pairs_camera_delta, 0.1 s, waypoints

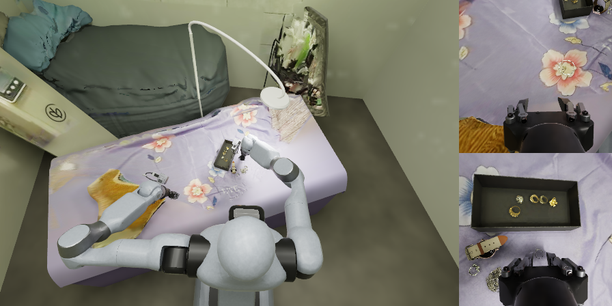R 79 28 1627, -11 25 96, 37 -89 28, 27. L -314 226 1402, 16 18 97, 89 39 -22, 61. Camera 1439, 1 -51 -86

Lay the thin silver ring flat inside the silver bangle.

R: position x=-1 y=+1 z=+1 rotation rx=+0.0 ry=-0.1 rz=-0.2 grip=-1 | L: position x=+0 y=+0 z=+0 rotation rx=-0.2 ry=-0.2 rz=+0.1 grip=+2
